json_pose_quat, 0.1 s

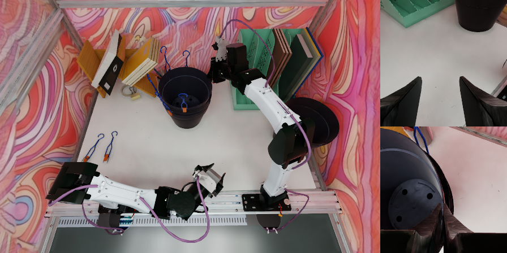R 496 -72 263, 74 50 -45, 47 -86 -18, 2. L 80 -80 215, 73 -68 -1, -68 -73 -3, 48. Camera -111 15 849, 50 0 -86, -1 -100 -1
{"right": {"position": [0.496, -0.072, 0.263], "rotation": [0.204, -0.836, -0.166, -0.481], "gripper": 0.002}, "left": {"position": [0.080, -0.080, 0.215], "rotation": [0.248, 0.659, -0.269, 0.657], "gripper": 0.048}}

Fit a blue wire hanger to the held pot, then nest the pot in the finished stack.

{"right": {"position": [0.499, -0.071, 0.243], "rotation": [0.202, -0.847, -0.166, -0.463], "gripper": 0.000}, "left": {"rotation": [0.248, 0.660, -0.269, 0.657]}}
